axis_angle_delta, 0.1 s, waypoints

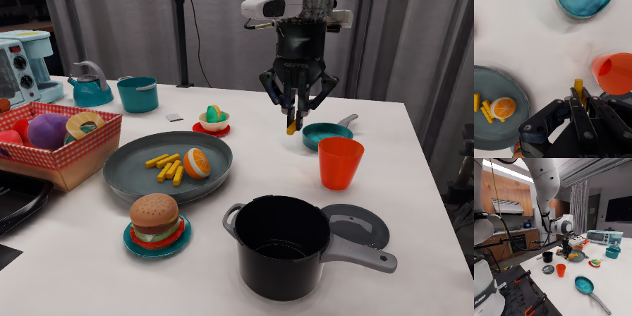R 506 0 119, -1 1 -100, -100 6 1, 12. Camera 387 499 339, 37 -78 -50, -91 -41 -2

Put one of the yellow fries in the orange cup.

position: -6.8 -1.3 0.3; rotation: -0.18 -0.02 0.98 4.0; gripper: 0.0
